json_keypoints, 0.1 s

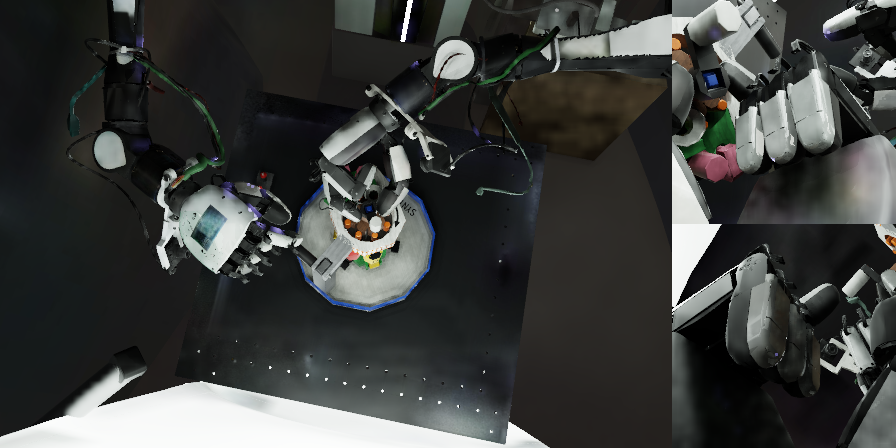R 508 -92 221, -36 79 -49, -69 -58 -43, 24, tips 19 97 73, 20 48 77, 16 74 8, 35 72 0, 52 73 -14. L 454 9 190, 47 23 -85, 45 -89 0, 20, tips 32 -91 67, 30 -43 69, 20 -72 11, 36 -69 -3, 50 -67 -14. Camera 735 22 1182, -25 -5 -97, -22 98 0
{"right": {"points": [552.1, -187.1, 279.7, 523.6, -79.1, 230.6, 493.1, -105.0, 211.4], "thumb": [19.3, 97.3, 72.6], "index": [20.2, 47.8, 76.7], "middle": [15.9, 74.3, 8.5], "ring": [35.2, 72.4, -0.4], "little": [51.5, 73.1, -14.1]}, "left": {"points": [397.9, -18.6, 292.4, 462.8, -8.5, 190.0, 444.8, 27.0, 189.8], "thumb": [32.0, -91.0, 67.3], "index": [30.2, -43.1, 68.8], "middle": [20.5, -71.8, 11.4], "ring": [35.6, -69.5, -3.0], "little": [50.0, -67.5, -14.5]}}

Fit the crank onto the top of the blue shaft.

{"right": {"points": [552.0, -187.1, 279.7, 525.6, -77.4, 231.8, 491.0, -106.7, 210.1], "thumb": [19.3, 96.9, 72.5]}, "left": {"points": [398.2, -18.6, 292.4, 458.6, 0.3, 189.9, 449.5, 18.2, 189.8], "thumb": [32.0, -91.2, 67.4], "index": [30.2, -43.0, 68.8], "middle": [20.5, -71.8, 11.5]}}
